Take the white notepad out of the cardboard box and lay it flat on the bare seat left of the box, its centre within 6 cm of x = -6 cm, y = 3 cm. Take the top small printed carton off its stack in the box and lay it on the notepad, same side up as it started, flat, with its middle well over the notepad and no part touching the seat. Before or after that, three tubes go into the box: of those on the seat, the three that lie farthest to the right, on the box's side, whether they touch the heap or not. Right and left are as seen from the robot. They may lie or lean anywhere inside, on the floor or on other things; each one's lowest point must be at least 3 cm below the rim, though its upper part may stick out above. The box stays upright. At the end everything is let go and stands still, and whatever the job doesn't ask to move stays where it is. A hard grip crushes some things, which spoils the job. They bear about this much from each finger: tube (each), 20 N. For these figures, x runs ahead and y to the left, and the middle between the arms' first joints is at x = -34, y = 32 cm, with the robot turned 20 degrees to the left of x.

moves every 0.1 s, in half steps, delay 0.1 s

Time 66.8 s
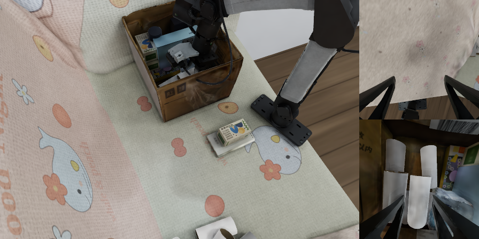C563 R511647368479596483446503584053 L627593186465588468434501575098

R501474502
R501446502
R501394502
R506358499
R515344494507502496512
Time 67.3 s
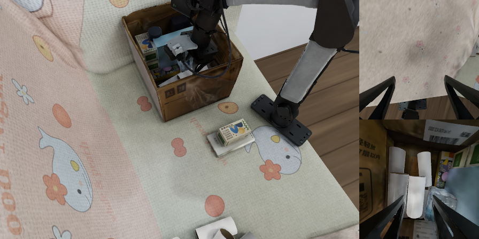C563 R508637369476596485446500584053 L627593186465588468434501575098

R527348487511504492512
R536378483519506489525
R538402482527508487519
R536428487530510488523
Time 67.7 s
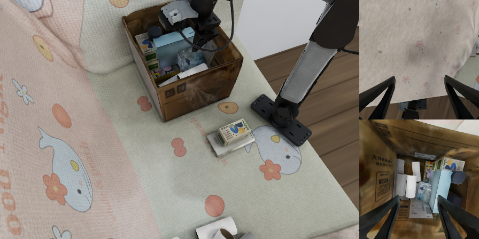C563 R507612369474596495446489584084 L627593186465588468434501575098

R531430494532510492514
R528448501523510496507
R524464503515510499500
R523480504509508500500
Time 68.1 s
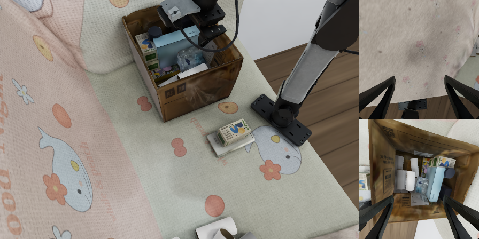C563 R508606368477597506447482583097 L627593186465588468434501575098

R517482502507506501500
R513482499506504503500
R512480498506504503500
R510482497504502503500
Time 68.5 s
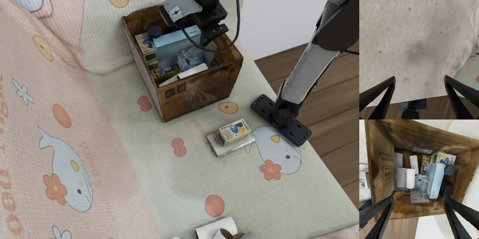C563 R509605369478597508449481584097 L627593186465588468434501575098

R505488497
R500496500
hold
hold
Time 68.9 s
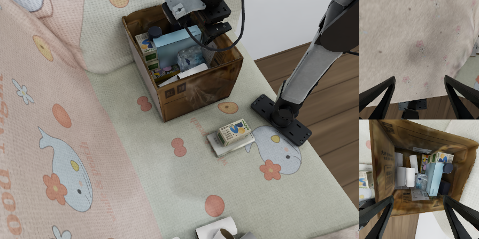C563 R511603368477597509450480584097 L627593186465588468434501575098

hold
hold
hold
hold
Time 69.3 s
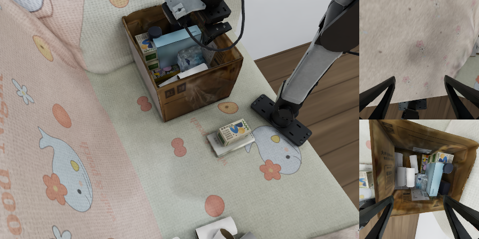C563 R511603368477597509450480584097 L627593186465588468434501575098

hold
hold
hold
hold
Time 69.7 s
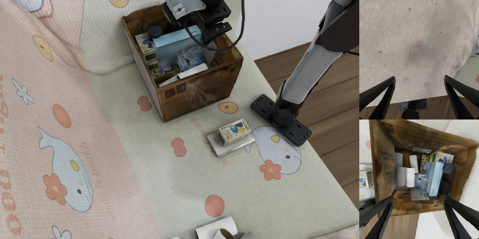C563 R511603368477597509450480584097 L627593186465588468434501575098

hold
hold
hold
hold
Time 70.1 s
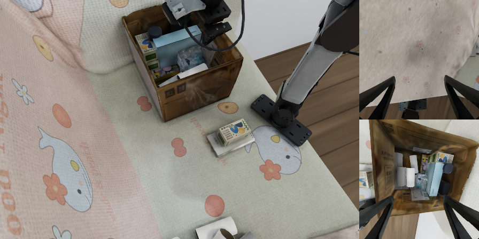C563 R511603368477597509450480584097 L627593186465588468434501575098

done
